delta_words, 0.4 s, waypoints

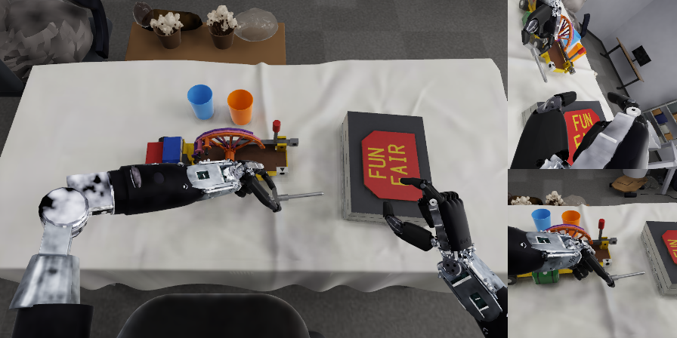R 255 571 213, -61 22 76, 38 -77 52, 43, tips 28 8 145, 17 73 142, 2 26 75, -14 30 76, -32 34 79. L 46 708 256, 68 67 -30, -11 50 86, 59, tips -16 7 143, -6 88 138, 6 33 70, 22 35 69, 39 39 69. Camera 772, 0 91 42, 100 0 0

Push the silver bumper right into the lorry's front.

R open 7t500500500i500499500m500500500 L right 1 up 10 away 3 tipnear 16 tipright 2 close 46t500499500i500501500
